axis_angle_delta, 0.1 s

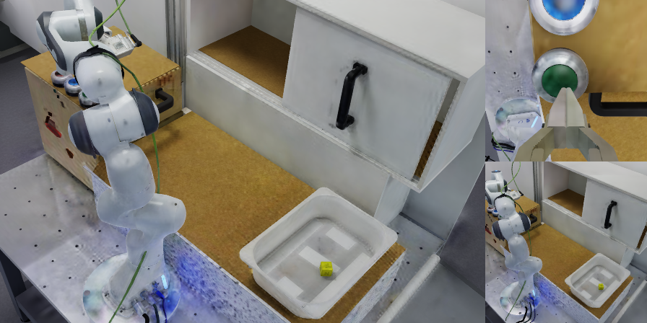R 159 453 286, 0 0 -100, 100 2 0, 0. Camera -609 -882 1300, 57 48 -67, 69 -72 6

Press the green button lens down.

position: -0.6 0.3 -0.2; rotation: 0.97 0.13 -0.18 0.3
